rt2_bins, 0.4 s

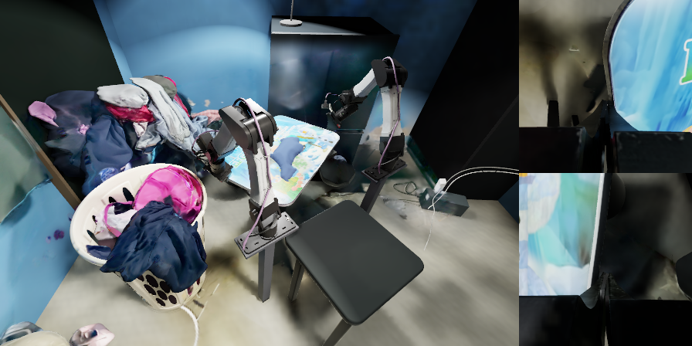R 378 -339 -22, 37 62 -69, 50 -76 -42, 0. L 330 305 -3, 47 -17 -87, 26 -91 32, 0. Camera -373 582 722, 62 -40 -68, -53 -84 1

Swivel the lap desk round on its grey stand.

0 107 127 128 121 153 110 255 149 123 125 125 131 108 255
